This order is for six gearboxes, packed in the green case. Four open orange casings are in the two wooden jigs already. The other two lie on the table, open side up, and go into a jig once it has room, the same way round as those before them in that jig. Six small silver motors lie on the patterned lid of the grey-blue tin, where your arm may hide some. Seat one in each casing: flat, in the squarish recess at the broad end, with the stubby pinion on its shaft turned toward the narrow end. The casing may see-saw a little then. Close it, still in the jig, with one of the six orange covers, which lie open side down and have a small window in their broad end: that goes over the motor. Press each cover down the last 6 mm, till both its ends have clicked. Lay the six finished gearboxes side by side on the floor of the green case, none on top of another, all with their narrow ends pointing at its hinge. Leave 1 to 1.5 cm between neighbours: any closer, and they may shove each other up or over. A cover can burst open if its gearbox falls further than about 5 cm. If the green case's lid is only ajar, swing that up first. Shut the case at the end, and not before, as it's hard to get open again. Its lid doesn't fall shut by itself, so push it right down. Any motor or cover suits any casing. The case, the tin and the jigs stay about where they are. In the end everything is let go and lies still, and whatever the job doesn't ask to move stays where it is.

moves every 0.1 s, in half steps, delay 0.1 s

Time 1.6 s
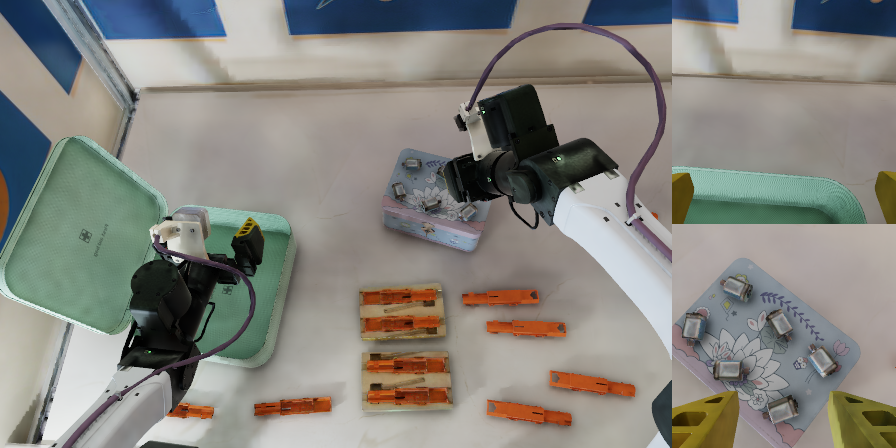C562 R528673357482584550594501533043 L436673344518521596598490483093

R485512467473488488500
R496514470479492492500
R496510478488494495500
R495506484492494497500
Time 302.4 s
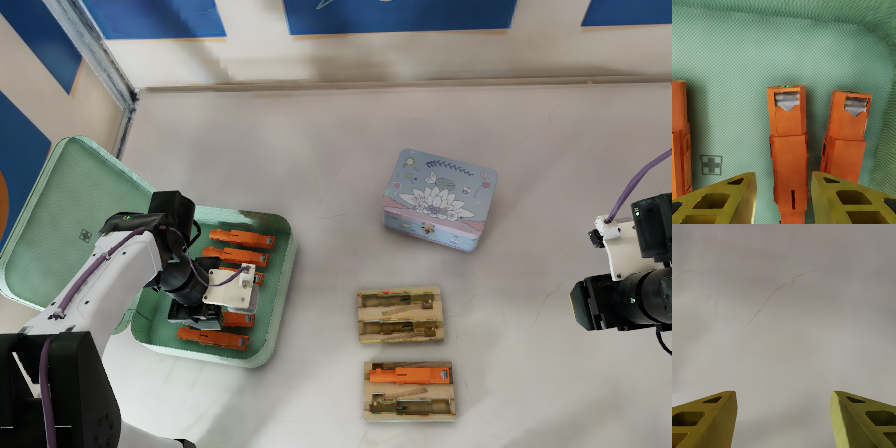C562 R567676304496596528599501512045 L431704314519598492490494401027

L509508507512496499500
L509508511512498499500
L509502513512498499500
L509498513512500499500
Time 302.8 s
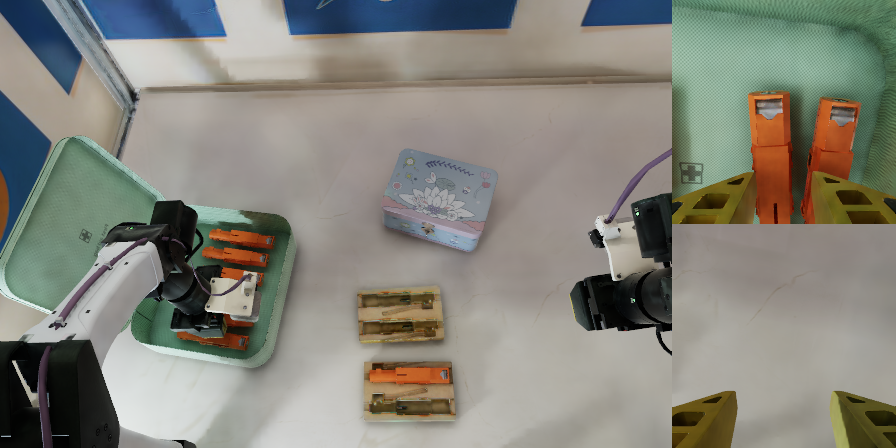C562 R567676304496596528599501512045 L430706313519598492492494401027

L509496513512500499500
L509494513512500499500
L509494513510500499500
L509494513510500499500
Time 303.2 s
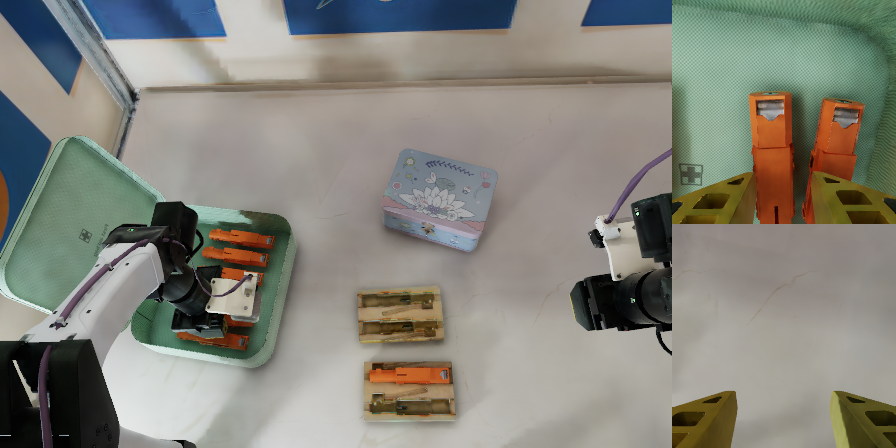C562 R567676304496596528599501512045 L431706313519598493492495400027

L507494511510500499500
L505496508508500499500
L502496504
hold
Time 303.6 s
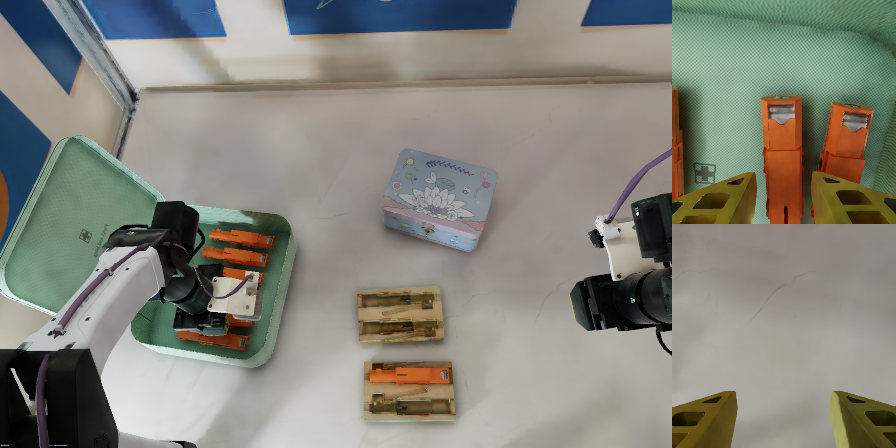C562 R567676304496596528599501512045 L431705315519598497492499400027

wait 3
L500502500
L500504500
L500508498
L500510498498498500500
L500512498
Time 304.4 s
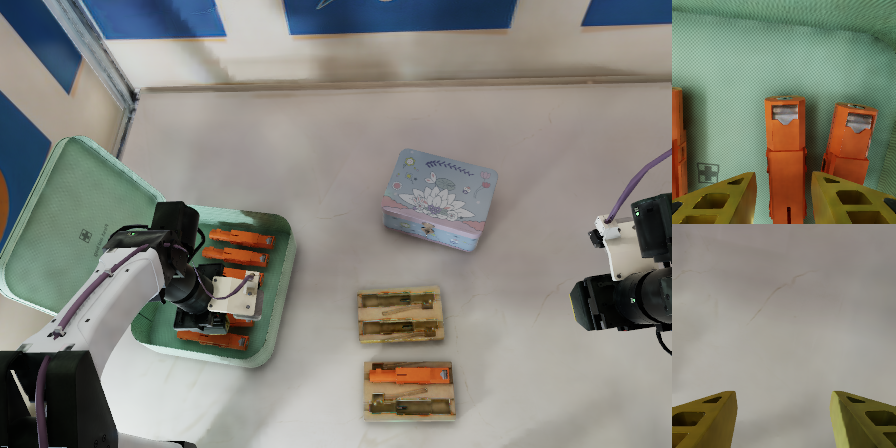C562 R567676304496596528599501512045 L431706315519598498492499400027

L502512500
L502514500
L502514500
L500512500
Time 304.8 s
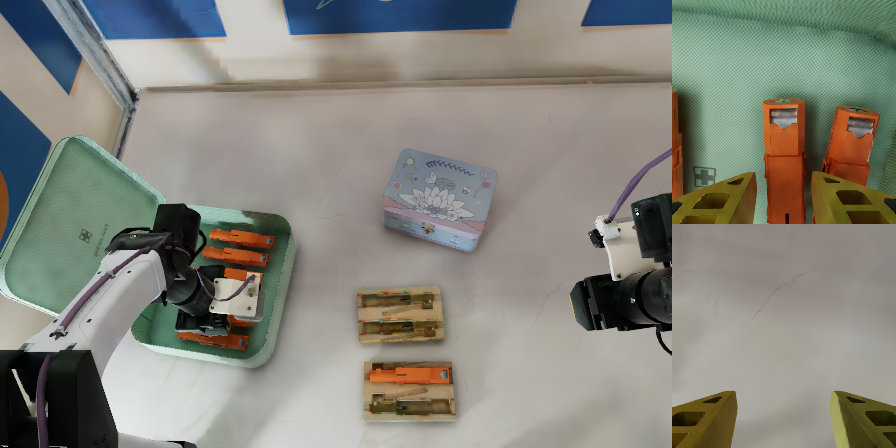C562 R567676304496596528599501512045 L432707315519598498493500400027

L500512498
L500510498
L500510498
L500508498496498500482
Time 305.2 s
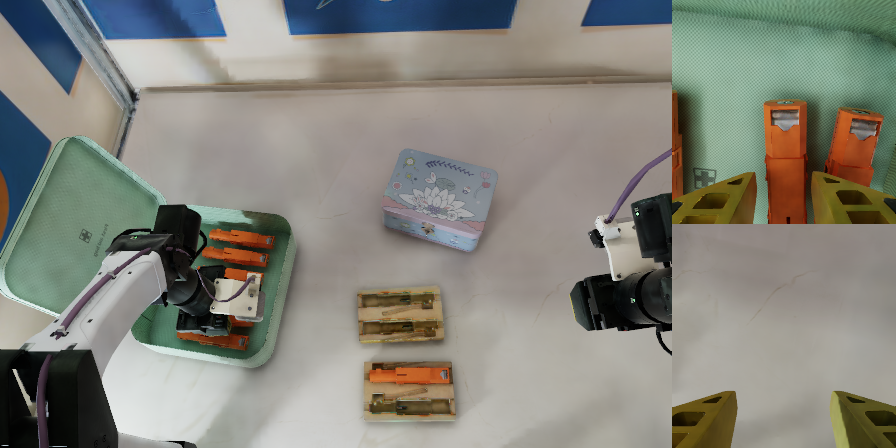C562 R567676304496596528599501512045 L432707315519598499493500400027

L500508498496498500482
L500508498496498500490
L500508498
L500508498
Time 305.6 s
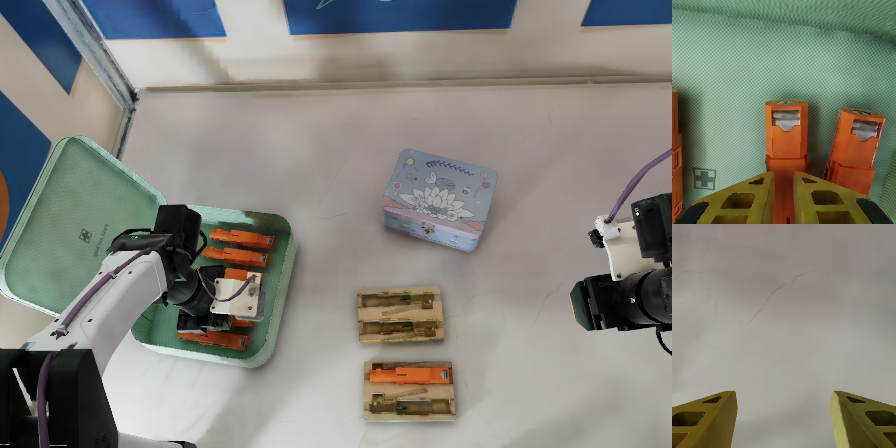C562 R567676304496596528599501512045 L432707315519598499494500400008

L500506498
L500506498
L500506498
L500506498
L500504498
L500502498498504500500
L498500500498508500500
L498498502498518500500
L498496502498528500500
L498496502498528500500
L498496500500524500500
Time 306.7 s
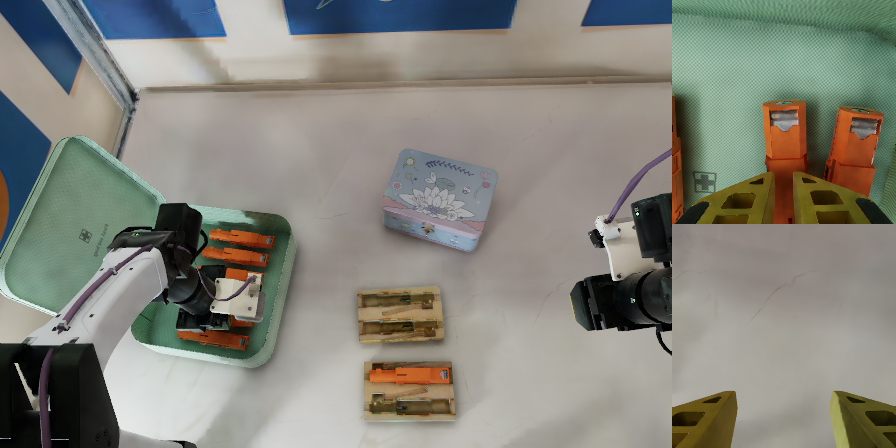C562 R567676304496596528599501512045 L432707315519598496487499401008

L498498500500518500500
L498498500500512500500
L498498500500510500500
L498498500498508500500
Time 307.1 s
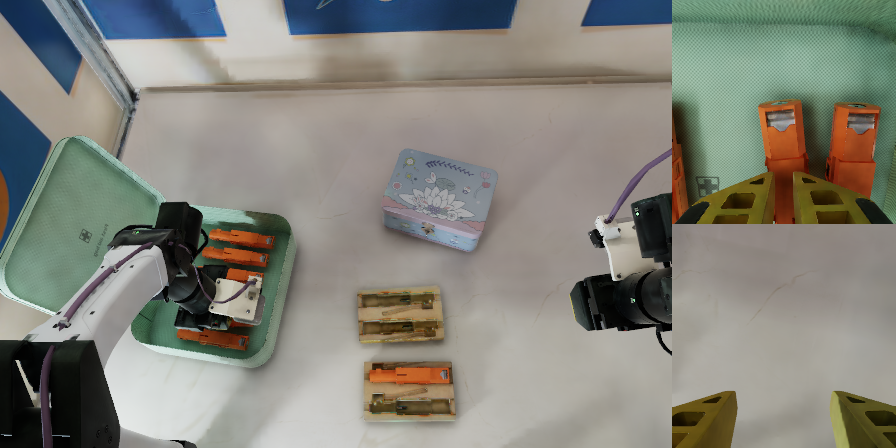C562 R567676304496596528599501512045 L432707315519598496483499401008

L498498500498508500500
L498498500498508500500
L498498500498508500500
L498498500498506500500
L498498500498506500500
L498498500498506500500
L498492498498506500500
L498488498498506500500
L498484498498500500522
L498480496498494500522
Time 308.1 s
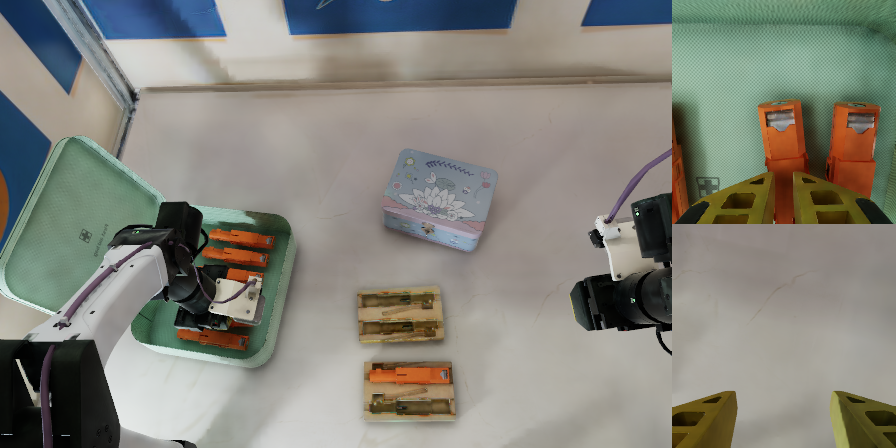C562 R567676304496596528599501512045 L432707315519598496483499402016

L496480496498488500512
L496478494498484500500
L496478494498486500500
L496478496500490500500
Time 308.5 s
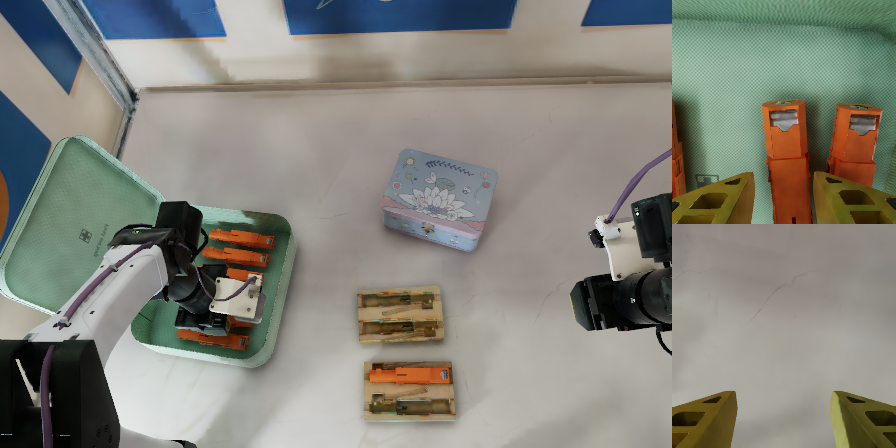C562 R567676304496596528599501512045 L432707315519598496488498401029

L496482494500494500500
L496484496
L496486496
L496490496
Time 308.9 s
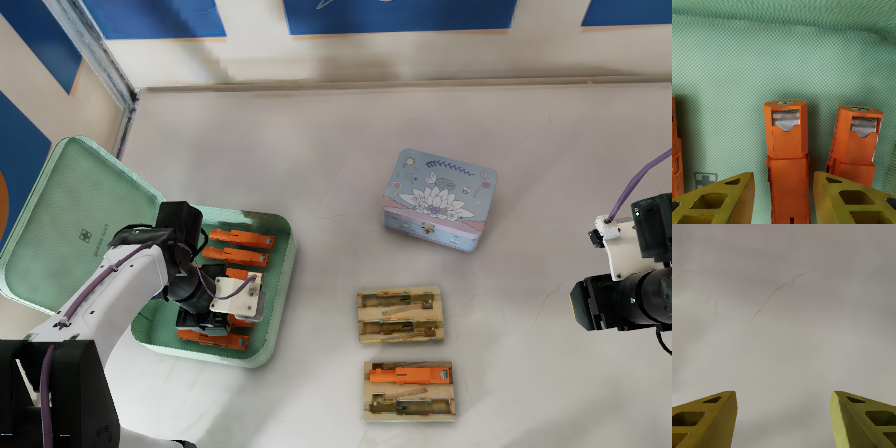C562 R567676304496596528599501512045 L432707315519598496489498401029

L496494496
L496496496
L496498496
L496500496
hold
L496500500
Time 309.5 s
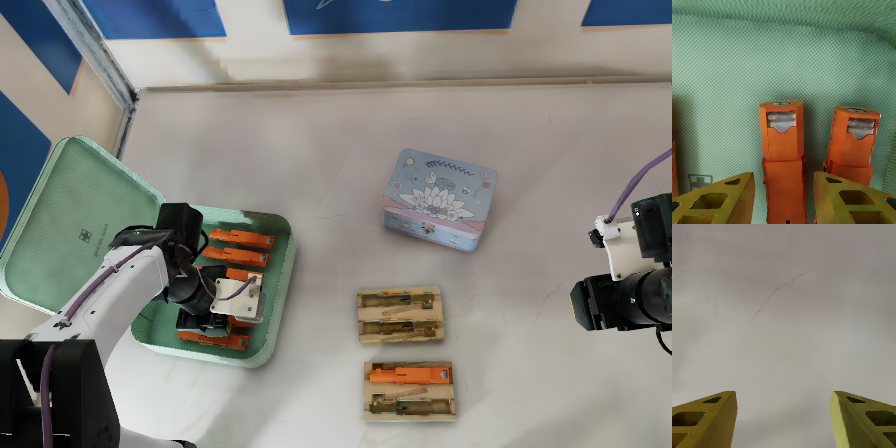C562 R567676304496596528599501512045 L432708314519598495489497401029

hold
L496500500
hold
hold
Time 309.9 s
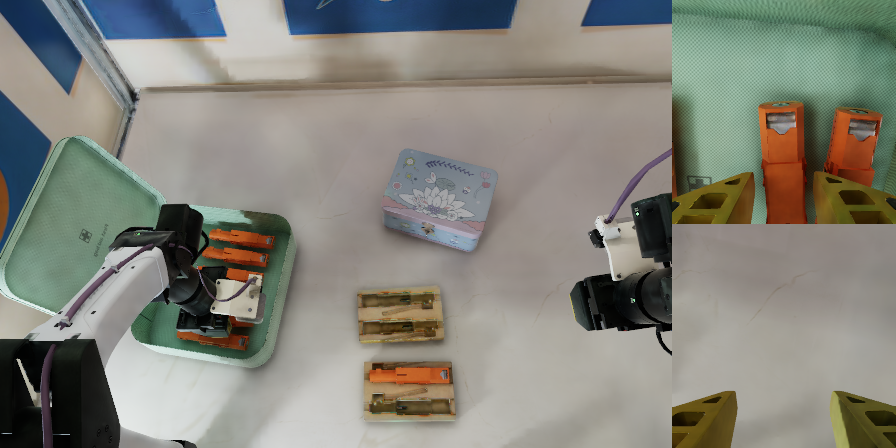C562 R567676304496596528599501512045 L432708314519598496489498401029

L496496500
L496496500
L498496500
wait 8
L500498500502500500480
L500498500500500500480
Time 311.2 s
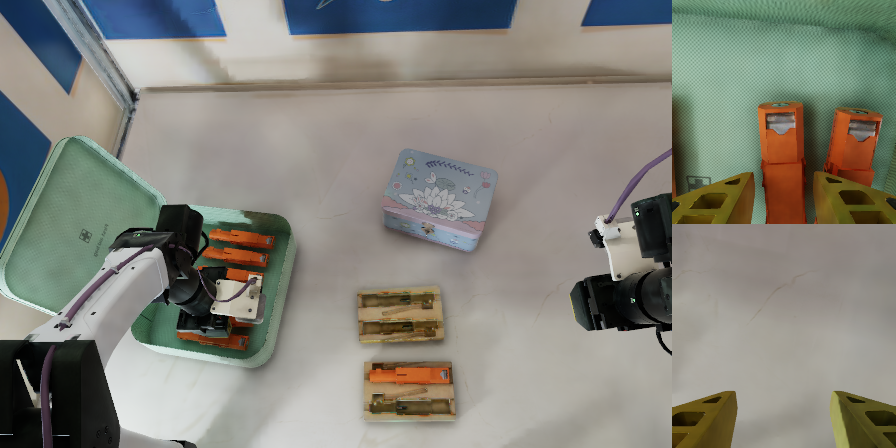C562 R567676304496596528599501512045 L432708314519598496490498401019

L500500500500500500489
L500500502500500500491
L500500502500500500491
L500500502500500500491
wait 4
L500498502
L500496502500504500490
L500492504500506500490
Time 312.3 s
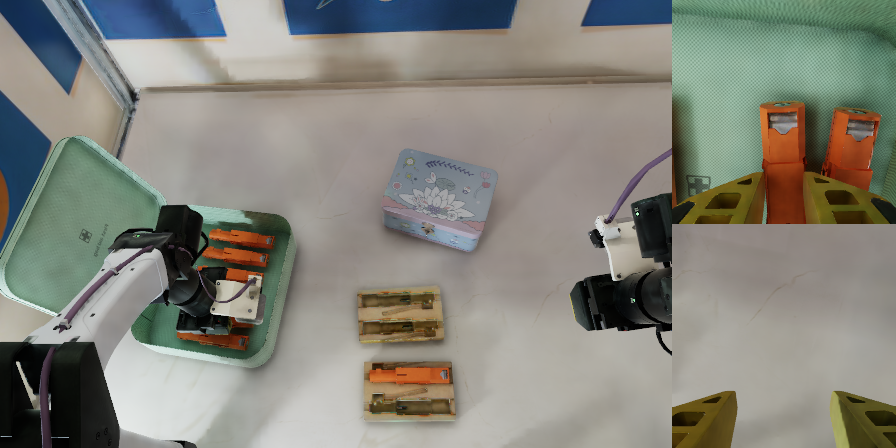C562 R567676304496596528599501512045 L432708314519598496490498401018

L500488506500508500490
L500490506500518500490
L500490506500526500490
L500494500498524500490
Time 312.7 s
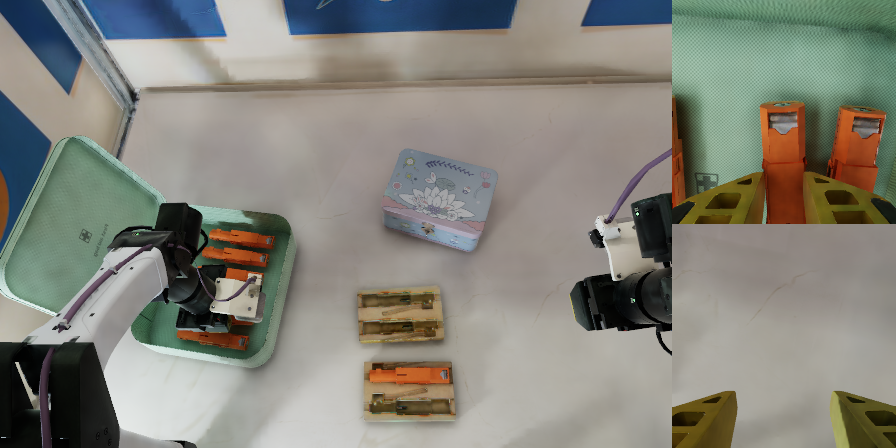C562 R567676304496596528599501512045 L432707316519598498486501401018

L500498494496518500490
L499502490494514500490
L497502490494510500490
L497502490494508500490
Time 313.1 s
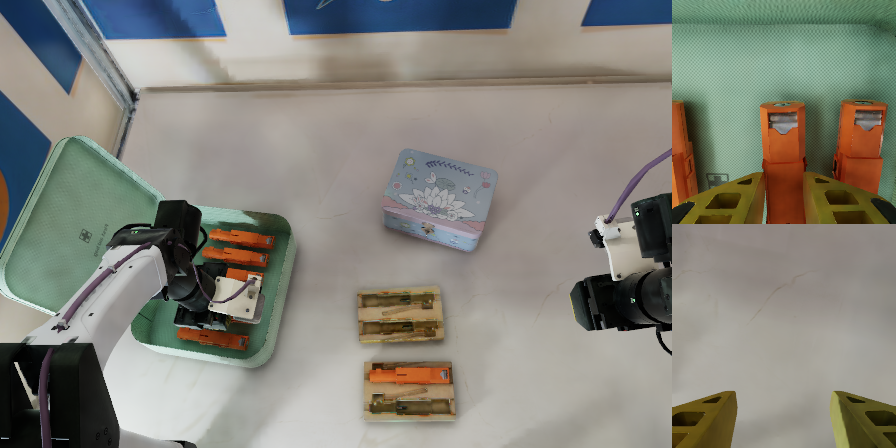C562 R567676304496596528599501512045 L432707316519598498481502402018

L499502490494508500490
L499502490494508500490
L499502490494508500490
L499502492494506500490
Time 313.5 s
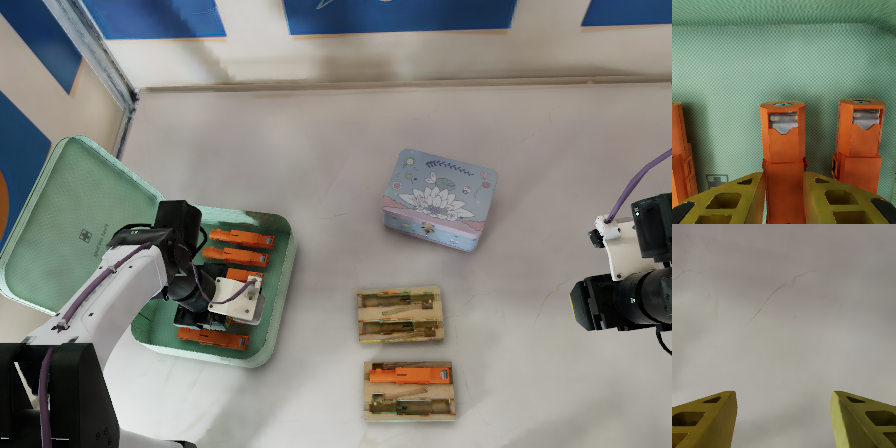C562 R567676304496596528599501512045 L432707315519598497479501402018

L500502494494504500490
hold
hold
hold
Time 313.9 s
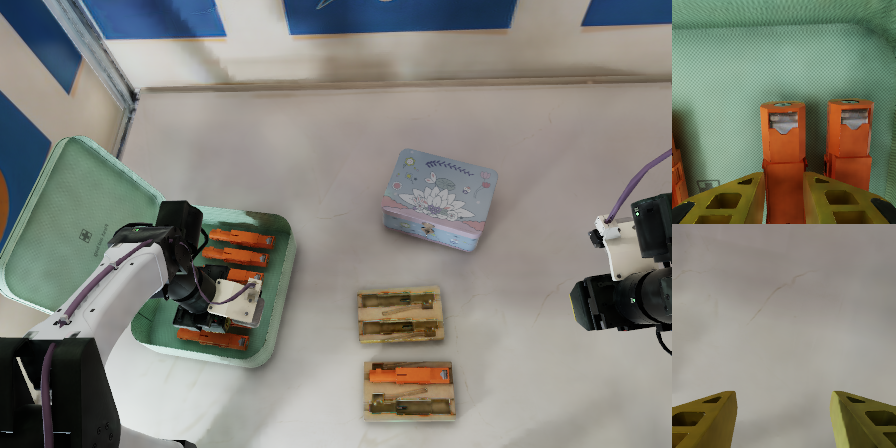C562 R567676304496596528599501512045 L432707315519598494478499403018

hold
hold
L500500502500500500514
L500500502500500500508
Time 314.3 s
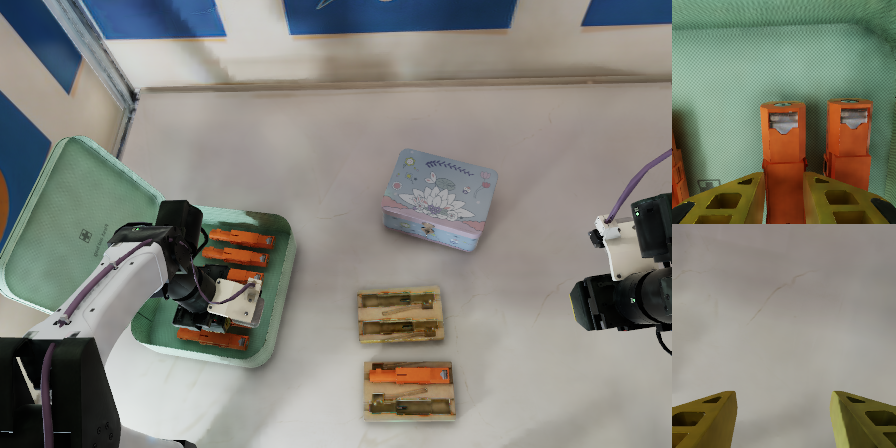C562 R567676304496596528599501512045 L432707315519598494478499403024

L500500502500500500505
L500502500
hold
hold
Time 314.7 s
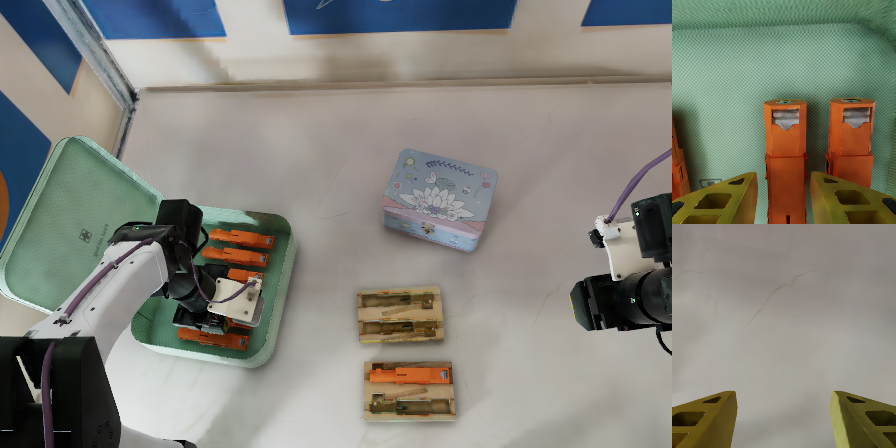C562 R567676304496596528599501512045 L432707315519598494478498403026

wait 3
L500494498
L500486496
L499462492498500500500
L499438492
L503428492500498500508
L509428487500498500508
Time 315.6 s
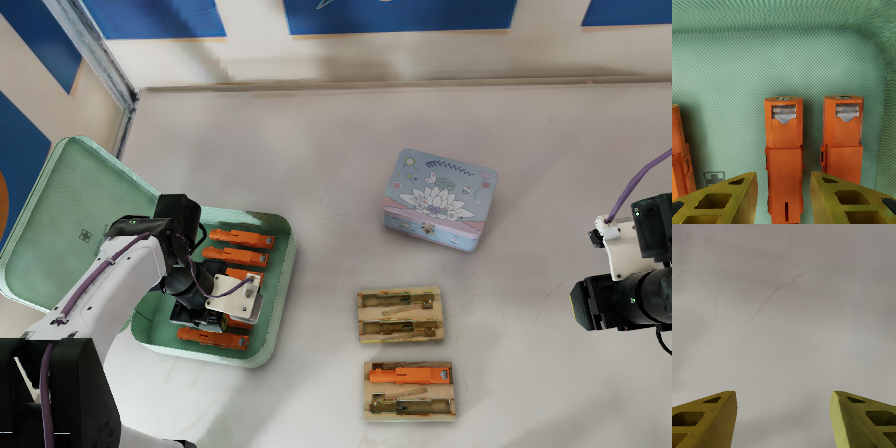C562 R567676304496596528599501512045 L432702315519598493478497403028

L534438473500496500505
L557446465
L598448452500490500500
L622446448502484500500
